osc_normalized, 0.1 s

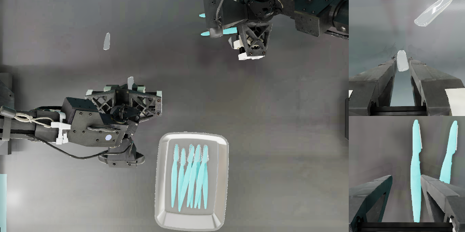R 188 -114 40, -5 32 -94, 99 12 -1, 27. L 59 110 31, 40 1 -91, 1 100 1, 12. Camera -12 -9 870, 1 2 -100, 1 -100 -2

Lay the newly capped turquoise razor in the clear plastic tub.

[0.000, 0.000, 0.000, 0.000, 0.000, 0.000, 0.16, 0.000, 0.000, 0.000, 0.004, 0.001, -0.002, 1.00]
